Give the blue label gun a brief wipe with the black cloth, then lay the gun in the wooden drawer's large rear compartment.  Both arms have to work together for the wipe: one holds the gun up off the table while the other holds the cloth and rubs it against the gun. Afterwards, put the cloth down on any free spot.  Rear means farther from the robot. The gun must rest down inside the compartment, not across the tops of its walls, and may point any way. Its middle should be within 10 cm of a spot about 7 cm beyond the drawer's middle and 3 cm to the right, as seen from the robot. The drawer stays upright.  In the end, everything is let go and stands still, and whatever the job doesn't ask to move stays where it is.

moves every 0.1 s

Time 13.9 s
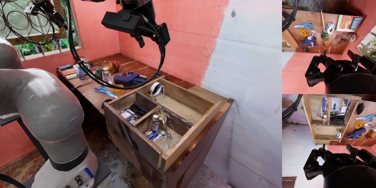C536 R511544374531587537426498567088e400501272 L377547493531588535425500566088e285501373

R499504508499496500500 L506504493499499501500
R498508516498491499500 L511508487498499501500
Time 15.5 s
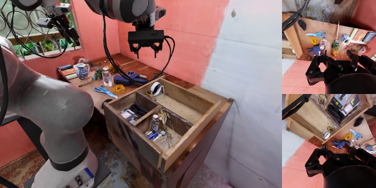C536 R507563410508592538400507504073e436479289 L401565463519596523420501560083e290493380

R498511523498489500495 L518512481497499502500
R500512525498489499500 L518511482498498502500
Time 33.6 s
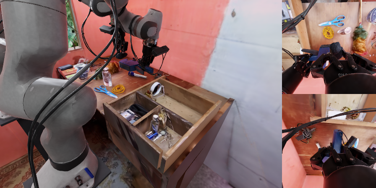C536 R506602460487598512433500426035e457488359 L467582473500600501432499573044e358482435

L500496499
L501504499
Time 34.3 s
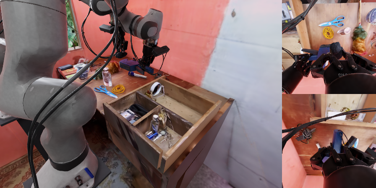C536 R508602458487598512432500426035e457488358 L467582474500600500432500573044e358482435

R521496470500502500490 L506500506
R521496469 L506501507500497500490
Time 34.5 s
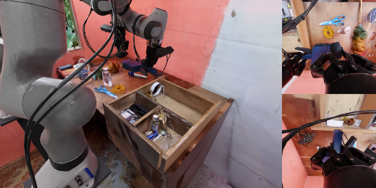C536 R513601451486598512431500427035e458486355 L468582475500600500430499572044e359483436

R519498470 L507501507
R520499470500501500490 L506501507500497500490
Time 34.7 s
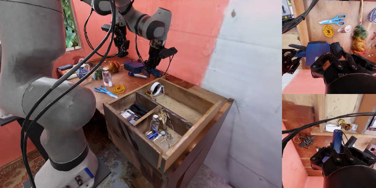C536 R516600445486598512431499428035e459485352 L470582476500600500429500570044e360483437

R522499470 L507501506
R521498470 L506500507500497500490
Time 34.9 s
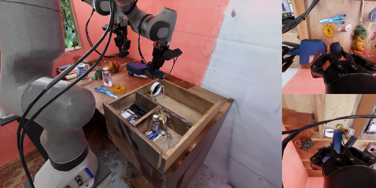C536 R521600439486598513430500428035e460483349 L471582477500600500428500569044e361484438

R520499471500501500490 L507500507500497500490
R520499470 L506501507500497501490
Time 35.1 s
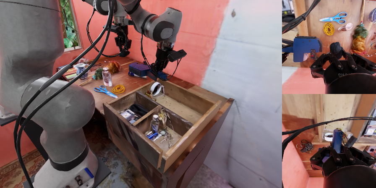C536 R525600433486598513430499429035e460483347 L472582479500600500426500567044e362485439

R520499469500501500490 L507501506500497501490
R520499469 L508506505
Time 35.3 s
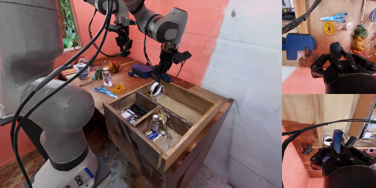C536 R530599427486598513429500429035e461482345 L473582480500600500425500566044e363486440

R520500470500501500490 L508512503500498500490
R520501470 L509516502500497500490
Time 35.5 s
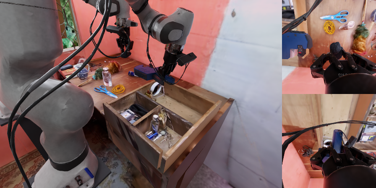C536 R534599421486598513429500430035e462481343 L474585480499600500424500565044e365487441

R520501470500502500490 L512522502
R520500470 L513526503500497500490
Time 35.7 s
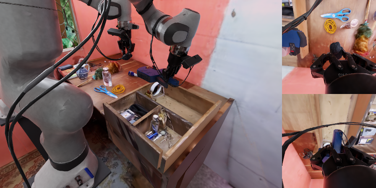C536 R538600415486598514428500431035e463481341 L476589481499600500423500563044e367489443

R520500470 L515530502500497500490
R520501470500501500490 L513531502
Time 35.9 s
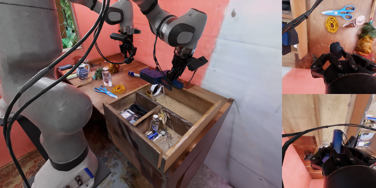C536 R543600409487598514427500432035e464481339 L479596481499600500422500562044e371492445

R520502470 L511530501500498500490
R520502471 L509531501
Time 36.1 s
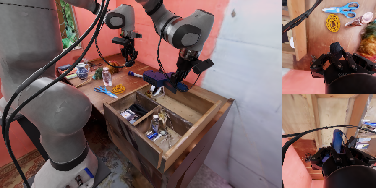C536 R547600403487598514427500432035e465481338 L481602481499600499421500561044e374495446

R520502471500501500490 L509533501
R520503471 L508533500
